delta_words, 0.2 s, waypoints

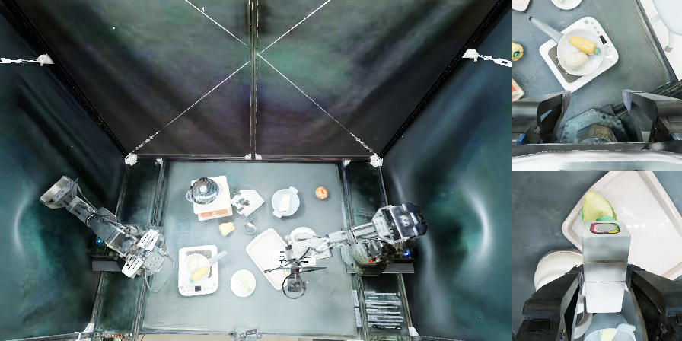R 137 1139 181, 2 100 1, -100 2 6, 38. L -329 1024 159, 33 93 -17, -47 0 -88, 63. Camera 1249, 0 90 44, 100 0 0

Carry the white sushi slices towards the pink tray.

R left 38 up 6 away 20 tipnear 1 ccw 4 tipleft 1 close 5 L right 0
